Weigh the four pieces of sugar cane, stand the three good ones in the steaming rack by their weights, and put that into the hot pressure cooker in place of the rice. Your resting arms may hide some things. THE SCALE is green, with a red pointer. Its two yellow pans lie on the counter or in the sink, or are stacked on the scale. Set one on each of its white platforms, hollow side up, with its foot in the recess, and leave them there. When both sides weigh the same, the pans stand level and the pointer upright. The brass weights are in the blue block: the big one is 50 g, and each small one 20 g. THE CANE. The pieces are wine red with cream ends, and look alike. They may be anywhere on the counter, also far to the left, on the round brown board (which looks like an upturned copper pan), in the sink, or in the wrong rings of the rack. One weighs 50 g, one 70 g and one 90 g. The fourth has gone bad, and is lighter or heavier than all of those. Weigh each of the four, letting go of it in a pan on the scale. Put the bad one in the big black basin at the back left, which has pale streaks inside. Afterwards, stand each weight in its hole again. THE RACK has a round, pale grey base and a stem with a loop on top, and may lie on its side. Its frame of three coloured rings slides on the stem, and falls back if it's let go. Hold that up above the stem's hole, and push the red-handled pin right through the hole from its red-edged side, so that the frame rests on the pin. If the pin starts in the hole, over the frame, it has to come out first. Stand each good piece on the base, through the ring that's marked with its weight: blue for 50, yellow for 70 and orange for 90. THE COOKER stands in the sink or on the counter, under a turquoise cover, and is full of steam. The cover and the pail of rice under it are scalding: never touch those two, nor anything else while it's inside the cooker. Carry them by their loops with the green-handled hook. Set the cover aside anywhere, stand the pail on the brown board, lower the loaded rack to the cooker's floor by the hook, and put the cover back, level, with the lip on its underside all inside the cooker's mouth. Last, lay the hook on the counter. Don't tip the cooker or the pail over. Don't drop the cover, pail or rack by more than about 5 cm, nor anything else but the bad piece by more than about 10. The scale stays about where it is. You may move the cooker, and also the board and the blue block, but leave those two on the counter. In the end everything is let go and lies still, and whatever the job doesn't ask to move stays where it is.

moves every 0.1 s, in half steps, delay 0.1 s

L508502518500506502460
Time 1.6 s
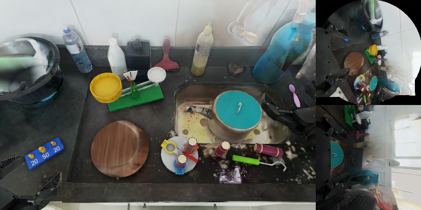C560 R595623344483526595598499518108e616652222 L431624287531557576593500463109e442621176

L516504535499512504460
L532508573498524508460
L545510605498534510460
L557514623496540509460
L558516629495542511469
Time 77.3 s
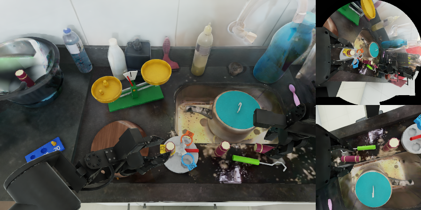C560 R598666310500600500525500597053e653567272 L507646302573557538546501411041e413597210

R504552493
R502534492e494502507
R500516500500500500460e495492505
R502504500500500500460
R500500500500500500460
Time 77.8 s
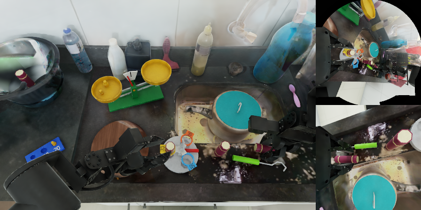C560 R599675309500600500525500597037e653569273 L507645302573557538546501411041e413597210

R500500500500500500471
R500500500500500500471
R500500500500500500471
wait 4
R500482500
R500464500
R479438520506502508490
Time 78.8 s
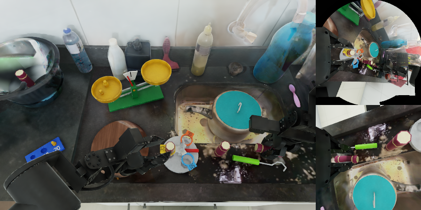C560 R599673309500600499525501597030e653568273 L507645302573557538546501411041e413597210

R458420537509504514490
R434414562515506522490
R417416579518508529490
R408418583519508531490
R409416581519510531490
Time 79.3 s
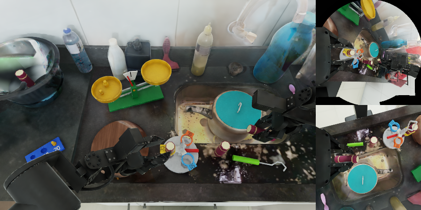C560 R584654321483598510530496595030e652563272 L507645302573557538546501411041e413597210

R409416579519508533490
R411418579519508533490
R408426577517510533490
R404428576519510533490
R398436572520510538490
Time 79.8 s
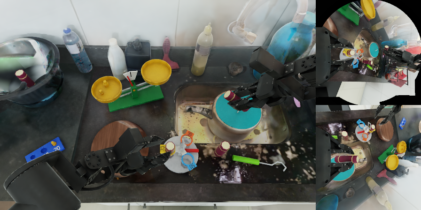C560 R560633342456585528540491591030e649563275 L507645302573557538546501411041e413597210

R394442571521510540490e486546525
R392456567520512544490e483564529
R384462565521512548490
R383476560523512549490
R377484557525512551490
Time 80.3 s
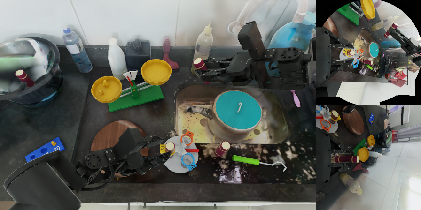C560 R531617362432553551554489583030e643575282 L507645302573557538546501411041e413597210

R375500550524512553490
R373510548524512553490e404640531
R393528536518510545490e399636517
R413542529512510538490
R457568518506506520490
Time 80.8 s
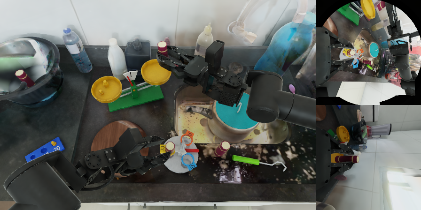C560 R502614375425505566566497575030e625601289 L507645302573557538546501411041e413597210

R483590502499502506490
R501578502
R499554498
R502536500e491528487
R502532500e493526488
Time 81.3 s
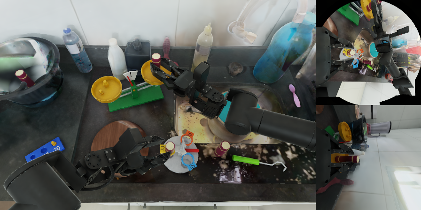C560 R498629377426500568568499574030e615613287 L507645302573557538546501411041e413597210

R502520500498500501529
R500508498500500502529
R500500500500500500525
R500502500500500500511
hold
